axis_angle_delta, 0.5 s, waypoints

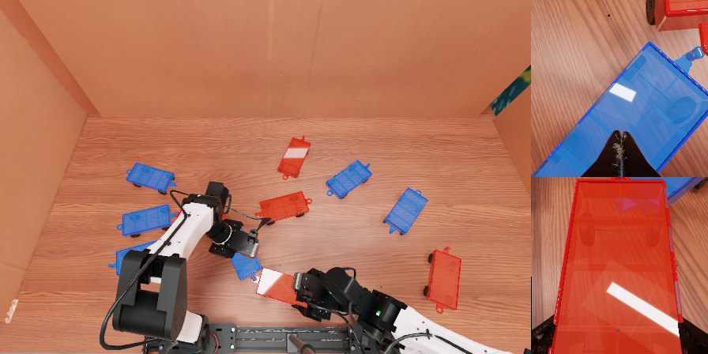R 114 -22 59, 19 69 -69, 97 -25 1, 71. L 226 144 66, -17 -40 -90, -93 36 2, 0. Camera 17 54 890, 48 2 -88, 1 -100 -2

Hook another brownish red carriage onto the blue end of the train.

right position: 0.3 -0.2 -0.2; rotation: 0.29 -0.41 -0.86 2.4; gripper: 5.8
left position: 0.0 0.0 0.0; rotation: 0.70 0.71 -0.02 0.1
